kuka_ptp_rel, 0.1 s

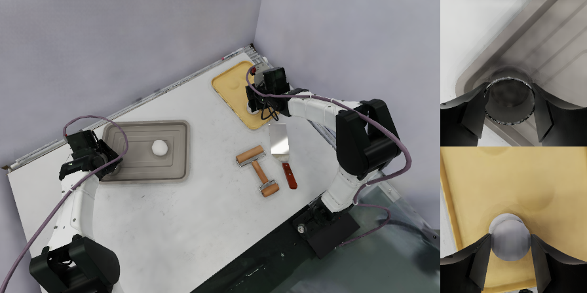R joints -8 111 68 -3 0 -1, 473 -381 51, 69 -10 -72, -14 -99 1, 52. L joints -11 141 118 -37 -14 -21, 562 231 24, 52 15 -84, 25 -97 -2, 56. Camera 158 -2 759, 30 -20 -93, -55 -84 0

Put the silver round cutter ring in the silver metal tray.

R: PTP_REL {A1 0.03, A2 0.16, A3 -0.05, A4 0.23, A5 0.05, A6 0.07}
R: GRIP(40.9)
L: PTP_REL {A1 0.03, A2 -0.15, A3 -0.78, A4 0.85, A5 0.07, A6 -0.03}
L: GRIP(38.4)
